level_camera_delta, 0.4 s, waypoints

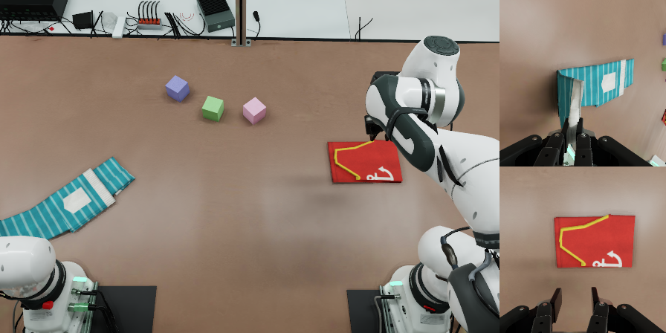R 386 884 525, -1 100 0, 100 1 1, 41. L -804 950 268, 58 76 30, 61 -65 45, 12. Camera 1145, 1 90 44, 100 -2 0

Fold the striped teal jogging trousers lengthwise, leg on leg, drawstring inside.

R500500500500500500499 L447602450512498499488
